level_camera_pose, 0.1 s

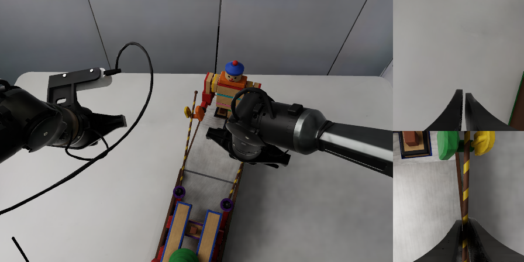R 107 540 324, 11 95 29, 92 1 -39, 4. L -204 466 329, 2 86 51, 98 -13 18, 0. Camera 665, 0 81 58, 100 0 0
R527635331511595529592501461004 L449617332502586551598487518000

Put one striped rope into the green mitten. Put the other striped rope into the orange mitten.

R527635331512595529592501461000
